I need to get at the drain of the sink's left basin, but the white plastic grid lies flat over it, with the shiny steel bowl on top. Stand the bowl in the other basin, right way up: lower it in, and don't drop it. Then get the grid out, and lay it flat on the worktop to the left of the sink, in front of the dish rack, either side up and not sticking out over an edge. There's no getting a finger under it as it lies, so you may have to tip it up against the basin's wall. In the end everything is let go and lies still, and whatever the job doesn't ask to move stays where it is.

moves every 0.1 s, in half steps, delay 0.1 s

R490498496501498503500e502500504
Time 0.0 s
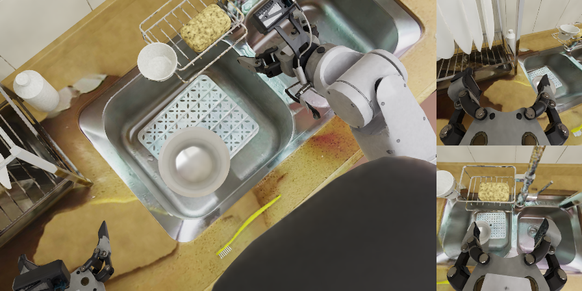C578 R519706344444557560573500568122e597702248 L436701256463527589592501539121e483674124

R464490486499494509500e510498514
R431484470498488515500e519494529
R407484453497484519500e530490543
R402494435494482520500e539484551
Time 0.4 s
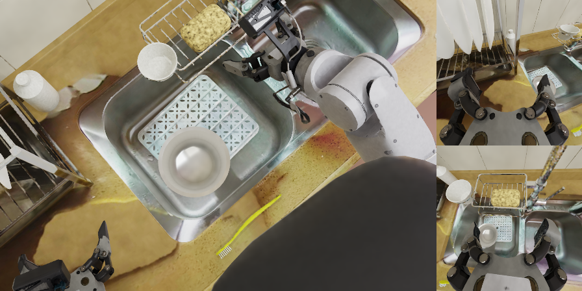C578 R509703339436552556569507572122e599701252 L436701256463527589592501539121e483674124

R407516419490482515500e545478560
R427542411485486509500e549472564
R454572409481490500500e551466566
R490600415479496489500e552460564
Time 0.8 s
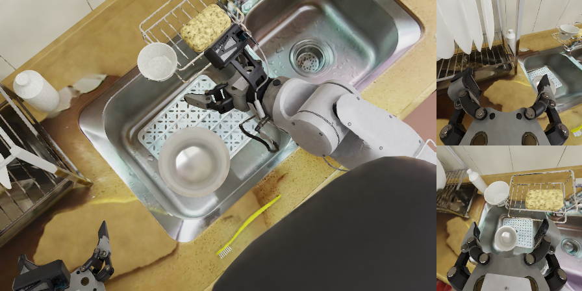C578 R491707323425548545561523576122e608697263 L436701256463527589592501539121e483674124

R525618428479502482500e551456558
R554626444483508475500e548454552
R577622461488510471500e543456544
R584604473492510471500e535460534
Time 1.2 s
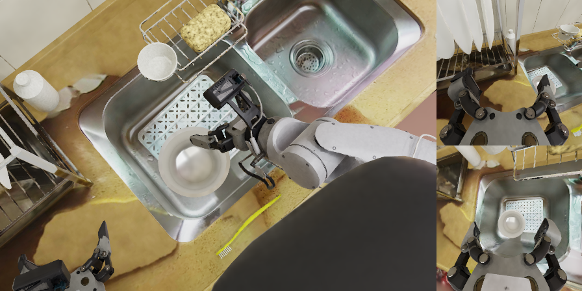C578 R497730310433563540567527569122e617689274 L436701256463527589592501539121e483674124

R576580485496508476500e526468526
R550548492498504485500e516480515
R523520501500502493500e507492507
R505504503
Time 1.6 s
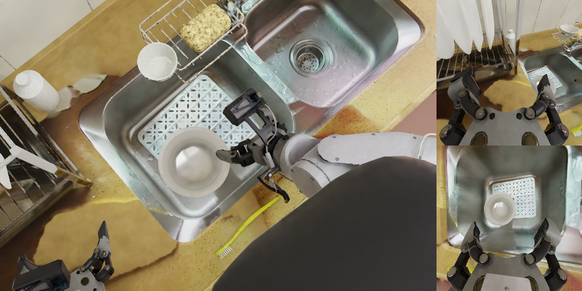C578 R509743306444573540573520565122e621684278 L436701256463527589592501539121e483674124

hold
hold
hold
R501532503493498493474
R497562505484496488474
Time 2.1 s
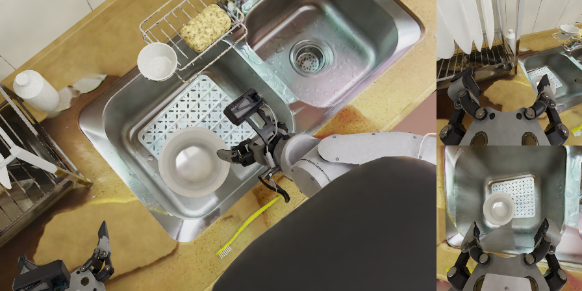C578 R509745306445574540573519565118e621684279 L436701256463527589592501539121e483674124

R494560506484496488483
R491556506484496488470
R491564504483496486473
R490556505486498489483e462520500
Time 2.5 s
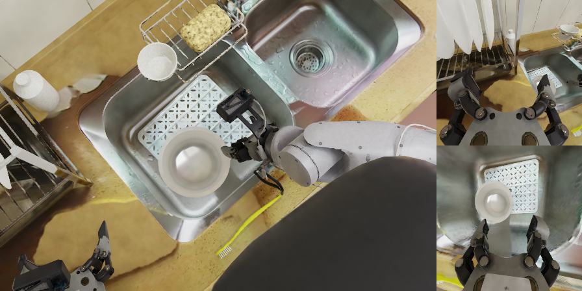C578 R509757307452583529573519565080e615686281 L436701256463527589592501539121e483674124

R484556506485496490479
R480558509484496492481
R483554513485498493488
R487528501492500497500
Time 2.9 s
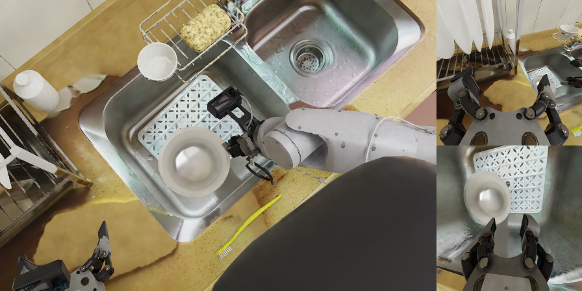C578 R507769309458589519573521565054e608689281 L436701256463527589592501539121e483674124

R486520503496500500500
R482524503493498500500
R482526505493498500500
R483520504
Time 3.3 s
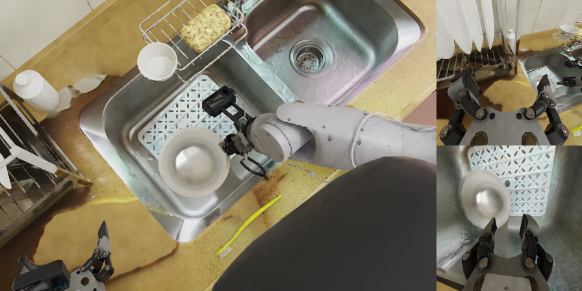C578 R505775310459590514573523564053e603691282 L436701256463527589592501539121e483674124

R486516503496500500500
R487512501
R487510501
R488512500497498501500
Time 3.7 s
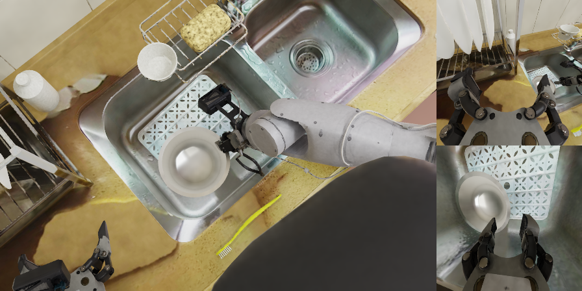C578 R504778312459590512573524564053e599692282 L436701256463527589592501539121e483674124

R488512500
R491508499497498501500
R492502497
R495500497
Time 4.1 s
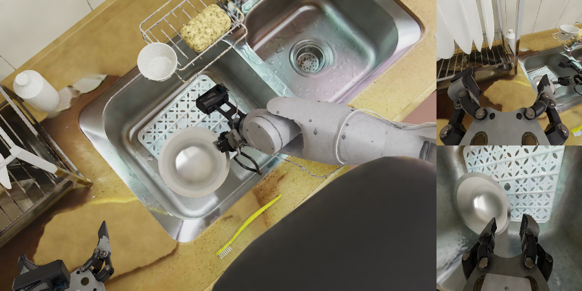C578 R502780312459591511573525564053e597692282 L436701256463527589592501539121e483674124

R496500495
R496500495
R496500495
hold
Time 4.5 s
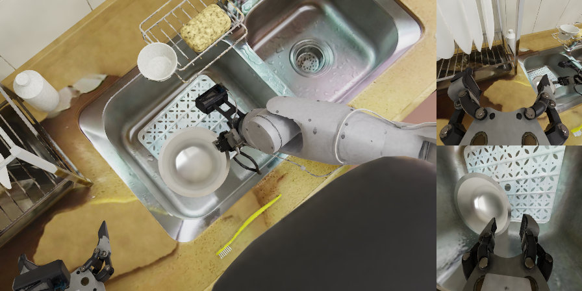C578 R502780312459591510572525564053e596692282 L436701256463527589592501539121e483674124

hold
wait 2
R492520505
R486540508
R482548510
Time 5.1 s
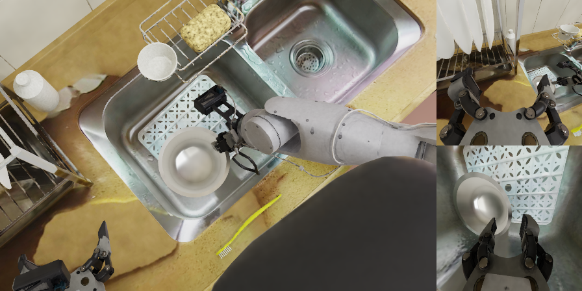C578 R501783312459591510572526564053e594693282 L436701256463527589592501539121e483674124

R479548510
R486528508500502500460
R493508503500502500460
R498498503500500500461
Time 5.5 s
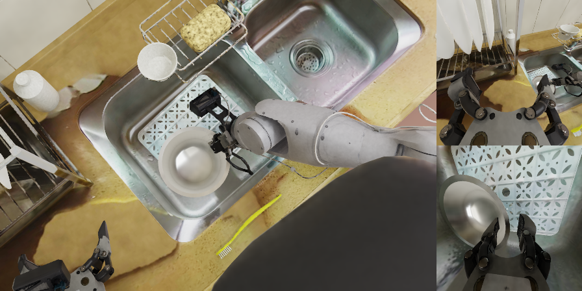C578 R498790313459591510572526564031e587694281 L436701256463527589592501539121e483674124

R500498504500500500480
R500498504501500498491
R501500503501500498491
R501500503500500500491
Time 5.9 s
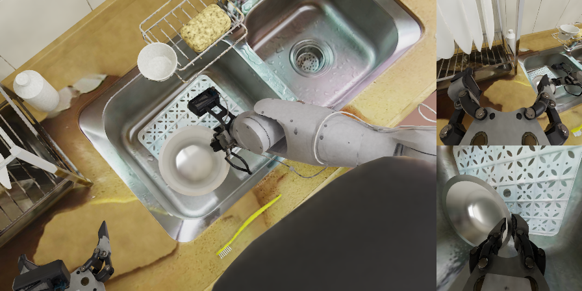C578 R498790313459591509572526564011e587694281 L436701256463527589592501539121e483674124

R509478515503502502491
R515452529507504504491
R517438540507504507492
R516436539507502507493
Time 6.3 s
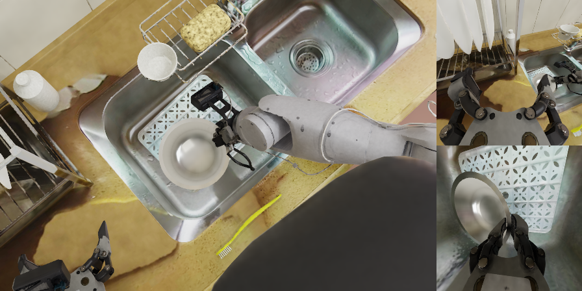C578 R499784317457590513573526564009e591693282 L436701256463527589592501539121e483674124

R511460524505500503493
R505484508502500501493
hold
hold
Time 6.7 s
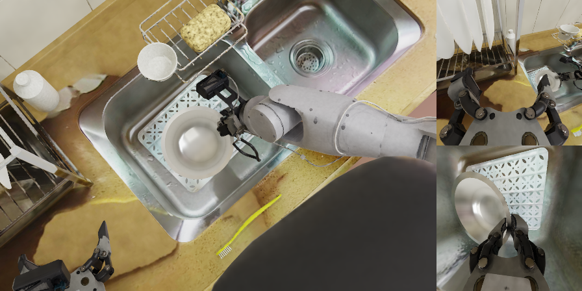C578 R501778321456588515573525564009e596691284 L436701256463527589592501539121e483674124

hold
hold
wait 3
R524462496502502504493
R549422493506502506493
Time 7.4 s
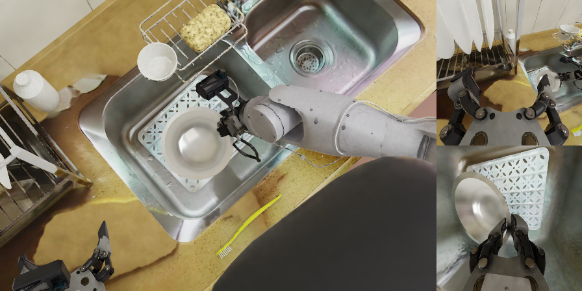C578 R502777320455588515573526564009e598690284 L436701256463527589592501539121e483674124

R558402492506504506493
R554400489501508506493
R544398487496512507493
R539396491494514506493
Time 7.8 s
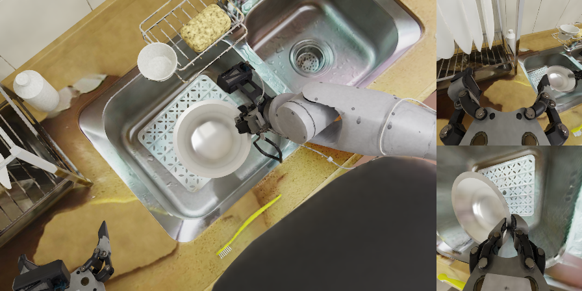C578 R511758318453586519575528560009e614684284 L436701256463527589592501539121e483674124

R543408504494518506493
R550422515497520505493
R558454532499520502493
R560474540500520500493
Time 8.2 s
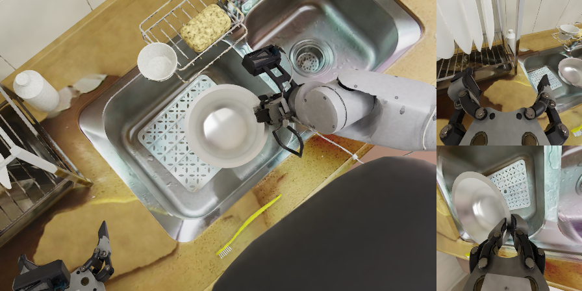C578 R520741319452585521581534548009e625677283 L436701256463527589592501539121e483674124

R552486538498518499493
R549494538500518500493
R554500546501520498493
R560504550499520497493
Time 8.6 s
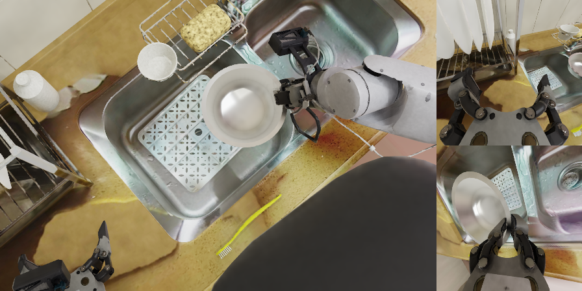C578 R530738326455585526587535536009e631673281 L436701256463527589592501539121e483674124

R540502535501512498493
R540502537501514498493
R547504542498518499493
R560502555501520498493
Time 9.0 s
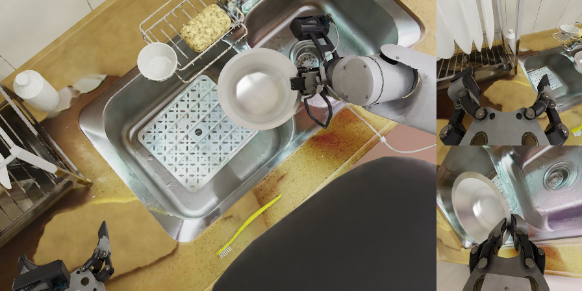C578 R539738334459586530590534526009e634670280 L436701256463527589592501539121e483674124

R540502535501512498493
R541504533501514498493
R550504541500518500493
R563502554499522497493
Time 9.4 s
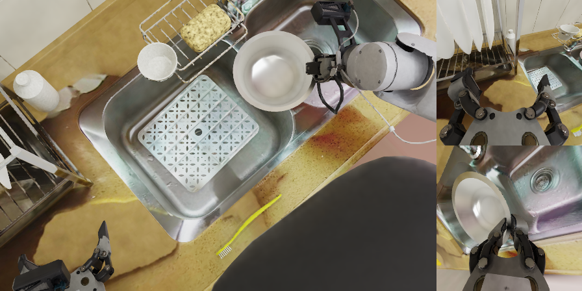C578 R548738341463586535593534516009e636668279 L436701256463527589592501539121e483674124

R540502535499514497493
R538504536500514500493
R549506543500518500493
R558508551501520498493
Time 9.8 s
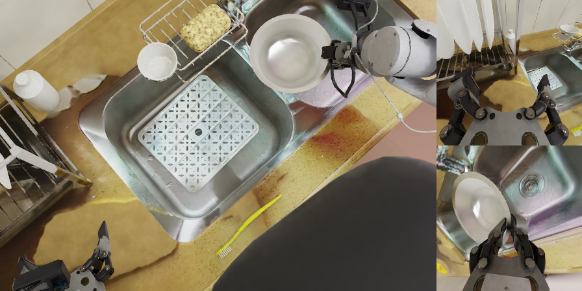C578 R557739349467587538594533505009e637668278 L436701256463527589592501539121e483674124

R548522547499522497493
R545536548498524496493
R528530534497518498493
R513542527497514498493
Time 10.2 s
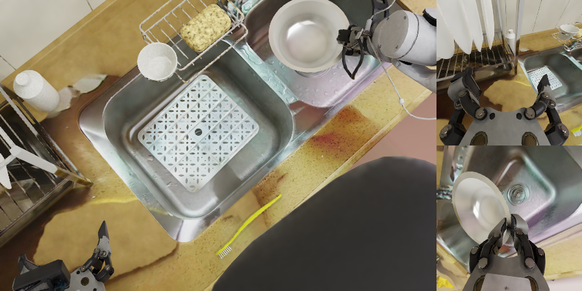C578 R567743358476588541595531491009e635670278 L436701256463527589592501539121e483674124

R507560526496514495493
R506562520496514495493
R496560517497514498493
R492566516496514495493
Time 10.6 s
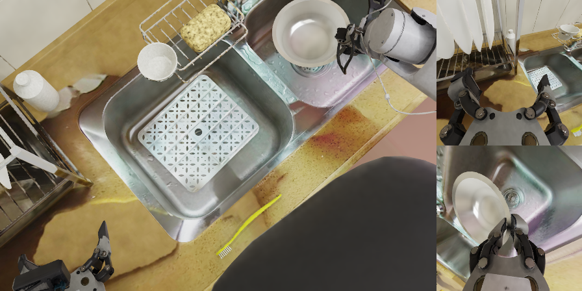C578 R569754363482589541594527481009e629676280 L436701256463527589592501539121e483674124

R490574512494512494493
R487546509497506498493
R490546508498506499493
R494558510499506497493
